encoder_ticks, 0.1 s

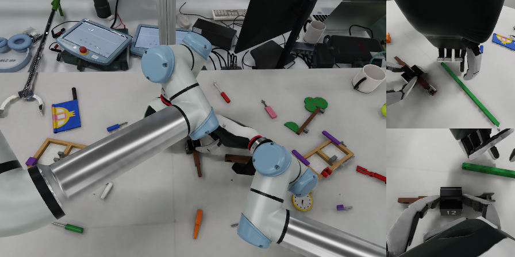R joints 34 -56 92 -212 -66 -74, 596 -80 48, -10 70 -71, 99 14 -1, 35, tips 28 103 206, 30 152 206, 11 102 144, -14 105 142, -31 108 141. L joints -39 -175 -34 -66 246 -223, 703 41 35, 55 -17 -82, -67 50 -55, 26, tips -29 100 210, -31 140 212, -15 98 148, 10 103 143, 26 109 140. Camera 189 -13 804, 52 -6 -85, -5 -100 4
2432,1413,3090,-363,1299,1208,35,28,103,206,30,152,206,11,102,144,-14,105,142,-31,108,141,1600,59,1664,1299,4847,-485,26,-29,100,210,-31,140,212,-15,98,148,10,103,143,26,109,140

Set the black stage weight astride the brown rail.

2428,1414,3079,-355,1303,1205,0,28,103,206,30,152,206,11,102,144,-14,105,142,-31,108,141,1600,59,1664,1299,4847,-485,32,-29,100,210,-31,140,211,-15,98,148,10,103,143,26,109,140
